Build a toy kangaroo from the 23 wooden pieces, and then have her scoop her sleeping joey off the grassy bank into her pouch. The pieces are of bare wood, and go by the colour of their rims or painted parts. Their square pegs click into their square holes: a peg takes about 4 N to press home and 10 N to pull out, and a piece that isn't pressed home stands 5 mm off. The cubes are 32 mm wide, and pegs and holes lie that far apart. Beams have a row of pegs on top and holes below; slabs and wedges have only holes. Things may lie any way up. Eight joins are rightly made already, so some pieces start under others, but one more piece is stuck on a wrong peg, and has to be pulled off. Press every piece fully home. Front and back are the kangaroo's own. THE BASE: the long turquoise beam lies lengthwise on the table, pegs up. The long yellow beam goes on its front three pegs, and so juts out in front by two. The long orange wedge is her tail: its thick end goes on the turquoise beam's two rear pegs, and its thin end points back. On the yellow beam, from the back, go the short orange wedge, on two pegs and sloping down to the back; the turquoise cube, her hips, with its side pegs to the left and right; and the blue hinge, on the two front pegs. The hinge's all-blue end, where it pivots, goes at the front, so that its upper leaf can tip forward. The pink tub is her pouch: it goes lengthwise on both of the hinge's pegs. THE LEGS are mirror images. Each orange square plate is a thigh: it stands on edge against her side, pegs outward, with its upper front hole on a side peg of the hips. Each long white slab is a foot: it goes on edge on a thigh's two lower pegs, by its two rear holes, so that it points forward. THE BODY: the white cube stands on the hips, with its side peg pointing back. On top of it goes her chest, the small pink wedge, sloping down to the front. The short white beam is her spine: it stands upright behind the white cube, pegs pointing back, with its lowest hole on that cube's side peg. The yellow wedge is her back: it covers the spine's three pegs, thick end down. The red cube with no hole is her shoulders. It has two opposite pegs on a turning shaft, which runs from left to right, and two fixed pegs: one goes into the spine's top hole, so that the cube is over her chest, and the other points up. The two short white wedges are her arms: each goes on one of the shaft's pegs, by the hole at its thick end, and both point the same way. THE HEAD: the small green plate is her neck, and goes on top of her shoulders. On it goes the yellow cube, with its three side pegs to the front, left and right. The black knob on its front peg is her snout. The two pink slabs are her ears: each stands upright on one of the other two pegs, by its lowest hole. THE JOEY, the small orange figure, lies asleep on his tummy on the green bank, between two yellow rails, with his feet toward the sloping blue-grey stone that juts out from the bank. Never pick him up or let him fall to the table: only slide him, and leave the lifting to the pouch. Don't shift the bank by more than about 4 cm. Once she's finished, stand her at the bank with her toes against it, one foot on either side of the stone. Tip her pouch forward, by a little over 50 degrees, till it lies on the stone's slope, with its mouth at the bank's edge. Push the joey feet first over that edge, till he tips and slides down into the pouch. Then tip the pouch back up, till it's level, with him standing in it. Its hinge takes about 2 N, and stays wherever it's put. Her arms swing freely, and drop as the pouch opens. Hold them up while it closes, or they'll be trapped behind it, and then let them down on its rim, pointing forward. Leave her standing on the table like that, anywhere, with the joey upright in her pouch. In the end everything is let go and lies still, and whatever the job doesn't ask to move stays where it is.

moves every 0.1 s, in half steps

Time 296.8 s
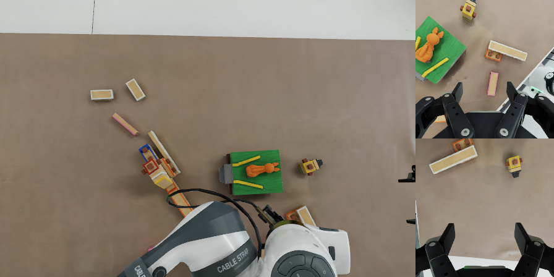C581 R607643238495600498492502600079e584578122 L549661219526597499565482426076e427588166

R531486481505498489500 L598508498526536502500
R526486482505498489500 L589508502521532502500
R526484485505498489500 L591522498521532502500
R525486483505498489500 L589534499522534504500
R526484482503498491500 L577562505519528504500
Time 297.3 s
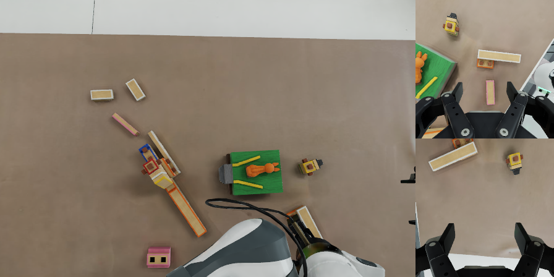C581 R609643238497600499492501600079e583578121 L562663214524597507550493414076e434592168

R520486484504498492500 L564582512514522503500
R513490486504498495500 L548584520511516502500
R506496491 L534590528508512502500
L525594529507508500500
L518602526507506500500
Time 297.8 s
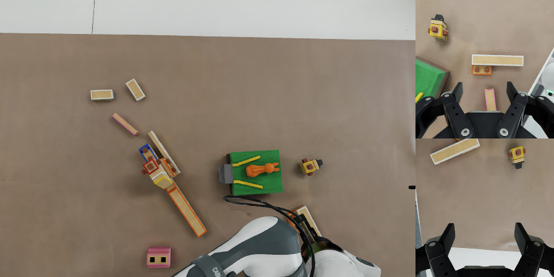C581 R611641235500600501491499600079e581580118 L568677213524597508545496411076e440597171

R501504504 L513582523507506500500
R500502507 L511586519506504501500
R499500506 L511586516507504500500
R499500506 L513588518507504500500
R499500506 L511582516507502500500
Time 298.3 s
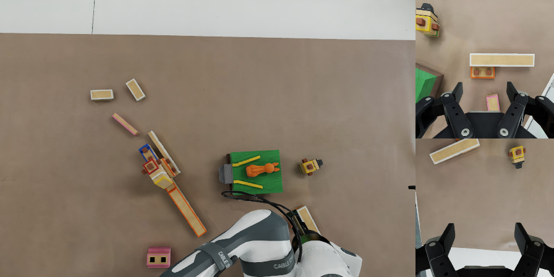C581 R611641235500600501491499600079e581580117 L568692213524597508543497410076e442601174

R499500506 L511574516
R499500506 L513562518
R499500506 L513554518
R499500506 L513548518
R499500506 L513542518
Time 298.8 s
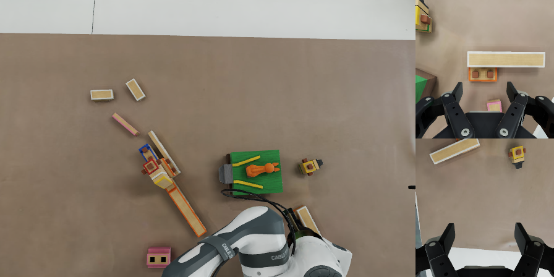C581 R611641235500600501491499600079e581580118 L568700214524597508543497410076e444603175

R499500506 L511540516
R499498506 L511534516
R499498506 L513534515
R499498503 L514534517
L514534517
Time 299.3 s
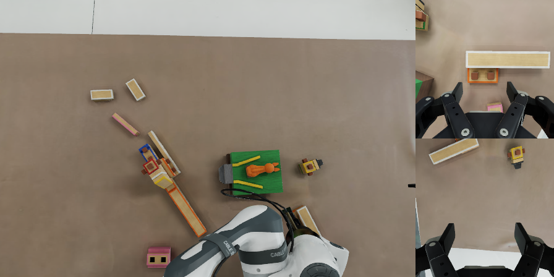C581 R611642236500600501491499600079e582579118 L568703214524597508543497410076e445604176

L514530517
L511524516
L511520516
L511518516
L511518516
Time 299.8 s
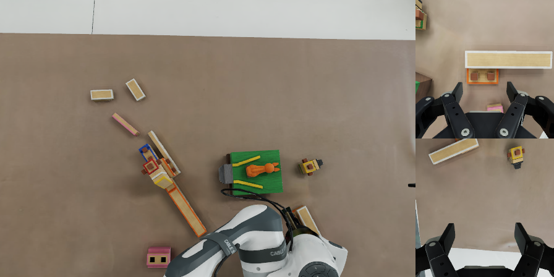C581 R611641236500600501491499600079e582579119 L568705214524597509543497410076e446605176

L511518516
L512516514
L511510509
L510504508
L509498506
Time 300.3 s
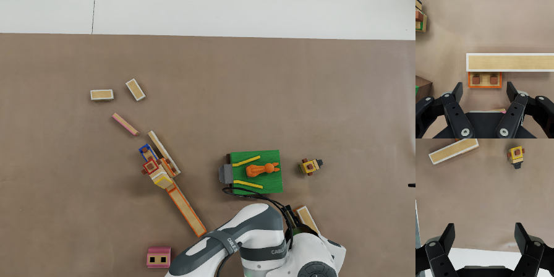C581 R611641236500600501491499600079e582579119 L569707215524596511543499410076e447607177

L506496505
L502496503
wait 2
L496500498
L496500498
L496500498
L496500498
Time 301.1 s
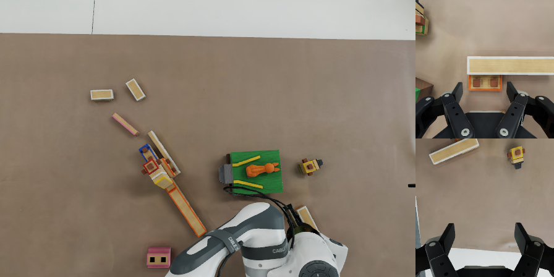C581 R611642236500600500491500600079e582579119 L570707216524596511543499410076e447607177

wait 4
L500508500
L503516501
L504524502498500501500
L507528503
L508528504
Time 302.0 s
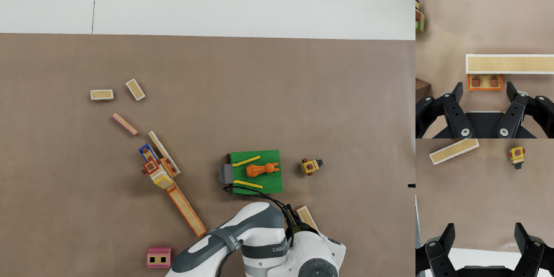C581 R611642236500600500491500600079e582579119 L570710216523597510543499410076e448608177

L511526505
L512522506
L512520506
L512518506
L511514505
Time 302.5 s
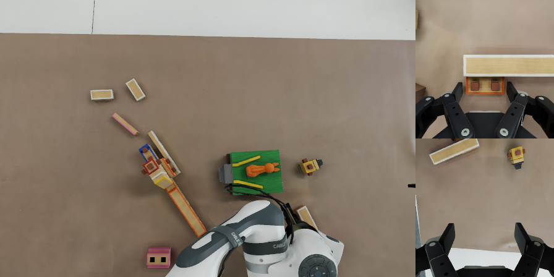C581 R611642236500600500491500600079e582579119 L570713216522597510543499410076e449610178

L509510506
L509506506
L509502506
L508502504
L508502504
L508502504
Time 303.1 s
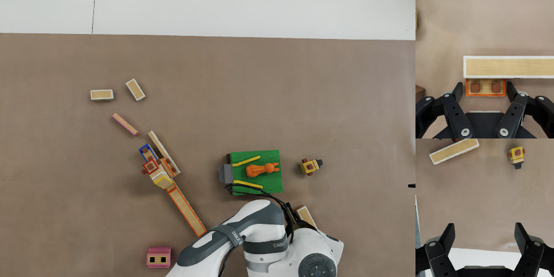C581 R611641236500600500491500600079e582579118 L571714216523597510543499410076e450611178

L507502503
L506502501
hold
hold
hold
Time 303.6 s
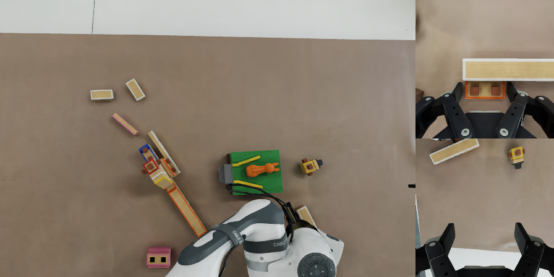C581 R611641236500600500491500600079e582579118 L572714217524597510543499410076e450612179

L498498501500502500460
L498500501500502500460
L497500499500502500460
L497500499500500500460
L497500499500500500460
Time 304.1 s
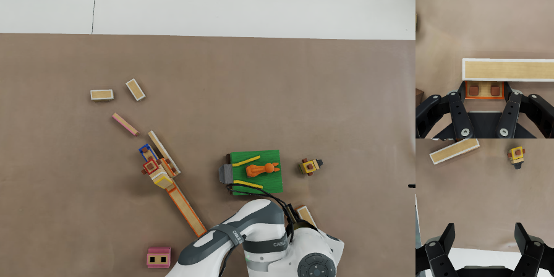C581 R611641236500600500491500600079e582579118 L572714217524597510543499410064e450611178

L497500499500500500460
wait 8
L497492499
L497484499
L497460499
L497434499
L496406498
L494386495
L489384491
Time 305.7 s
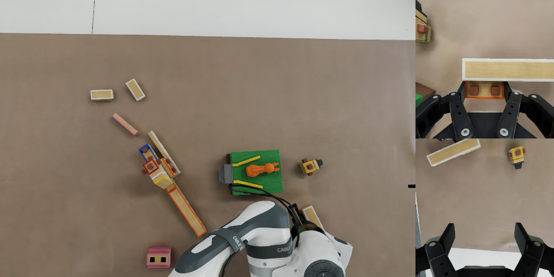C581 R611641236500600500491500600079e582579118 L573704218525596513543501410064e448608177

L486384490495502503490
L486388487492502503490
L486390487491502504490
L488416486490502502490
L490416485490502502490
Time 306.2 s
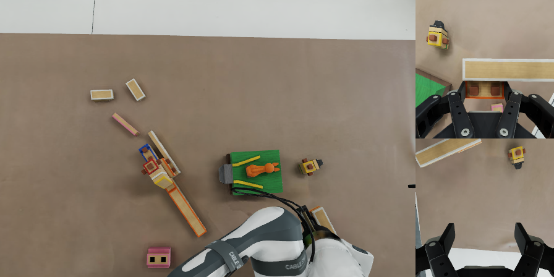C581 R611641236500600500491500600079e582579118 L573686219525596514544502410064e445603174

L490412482490504502490
L490400482490504502490
L490416482490504502490
L490410482491504501490
L489408481491504501490
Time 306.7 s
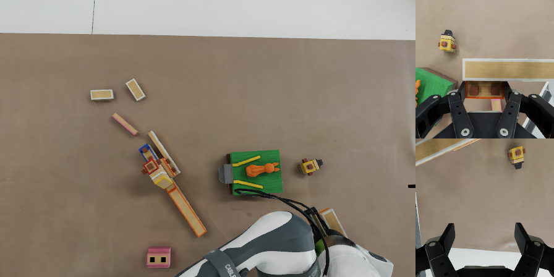C581 R611641236500600500491500600079e582579118 L573672219525596514544502410064e444601172

L489398481490504502490
L489416481490504502490
L491412480490504502490
L491410477491502501490
L491404477491502501490
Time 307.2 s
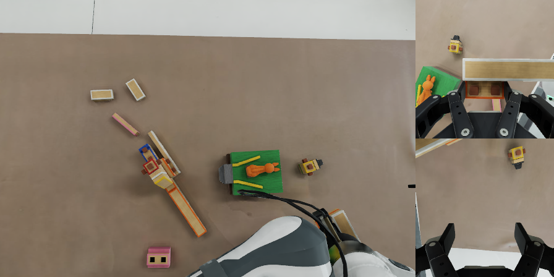C581 R611641236500600500491500600079e582579118 L572658220524596515545502411064e443599171

L482404478489496498490
L474406479488488494490
L458432485488476489490
L442454489487466485490
L428476494486458483490
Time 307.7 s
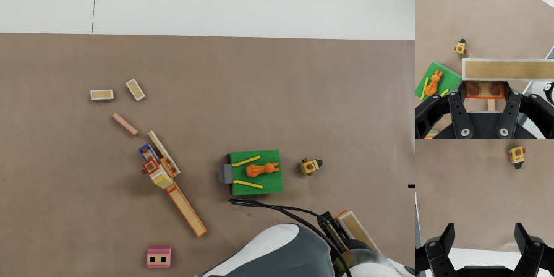C581 R611641236500600500491500600079e582579118 L570644221529594515556496417064e439595168

L414492496487454482490
L407500496487452482490
L405500493486450480490
L404500491487450477490
L404500491487452477490
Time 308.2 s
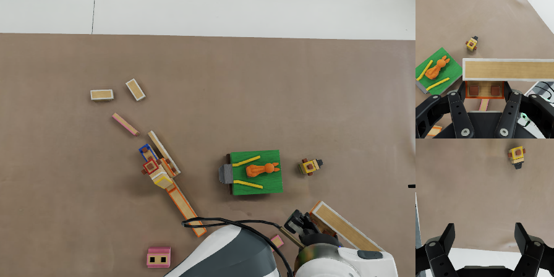C581 R611641236500600500491500600079e582579118 L559644224537591520576482438064e427586161

L404500491487452477490
L405500493486452476490
L407500492485452474490
L409498492485452474490
R488498504498500501500 L409498492482452474490
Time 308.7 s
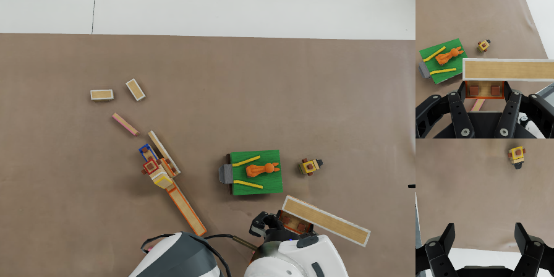C581 R611641236500600500491500600079e582579118 L547644227545586526587466464064e417580152

R477494506498498504500 L412498493482454474490
R449488511494496509500 L415498493482456474490
R422482518490494514500 L418498494483456473490
R425480518490496514500 L433498488485468479490
R413478526488496518500 L439498486486472480490
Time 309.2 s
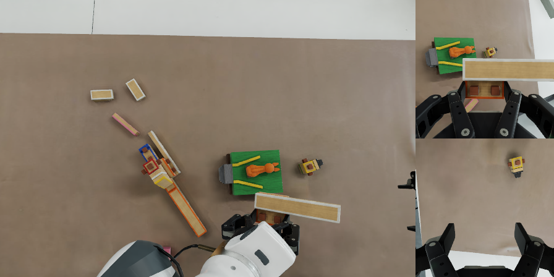C581 R604640236499600499489501599079e583579118 L536644230551581530586450489064e409578143

R406478533486494522500 L444496486486472480490
R397478537484494526500 L444496490486472480490
R390480542482492530500 L443496491485470479490
R386484543480492531500 L440496491485470479490
R390486542480490531500 L440496491487470477490
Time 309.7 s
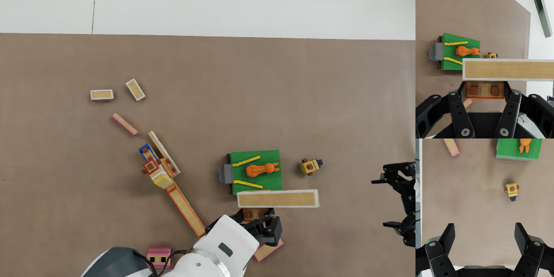C581 R587637239491599494484505599079e585578123 L529644232555577534580440507064e405577138

R390496542481490533500 L440496491486472476490
R388504541480490534500 L440496491484472477490
R390510538480490534500 L442496489484472477490
R391516536478490535500 L445494487484472477490
R391522536477488538500 L448494485483474475490
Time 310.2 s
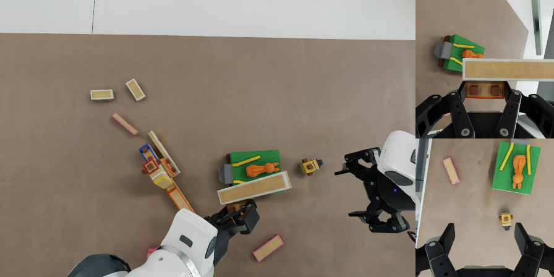C581 R570639243478596485477509597079e590576133 L521644235558572538568431526064e401577133

R390524535477488538500 L449494482483474475490
R390526535477488538500 L449494482482476474490
R390526538477488538500 L450494481482476474490
R389526540479488539500 L450494481482476474490
R389526543481488540500 L453492481482476474490
